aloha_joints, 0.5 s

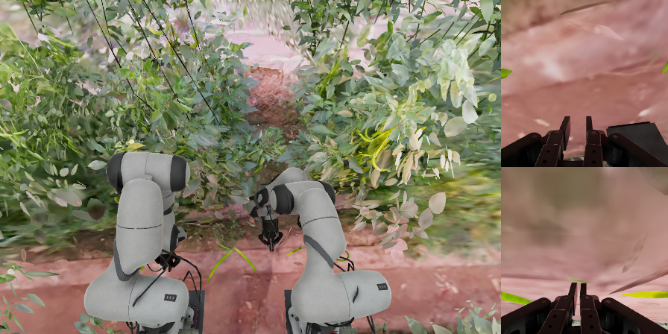R joints 8 87 6 -81 -4 123 6, 334 -153 15, -70 -9 -71, 14 -99 -1, 7. L joints -4 54 8 -148 -6 178 20, 210 337 145, -40 9 -91, -22 -98 0, 23. Camera -126 -11 1509, 54 -2 -84, -1 -100 2
[-0.068, 0.950, 0.144, -2.576, -0.105, 3.111, 0.355, 0.26, 0.139, 1.525, 0.107, -1.408, -0.078, 2.144, 0.101, 0.08]

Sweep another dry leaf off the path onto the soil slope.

[-0.068, 0.950, 0.144, -2.576, -0.105, 3.111, 0.355, 0.25, 0.139, 1.531, 0.102, -1.391, -0.077, 2.145, 0.101, 0.09]
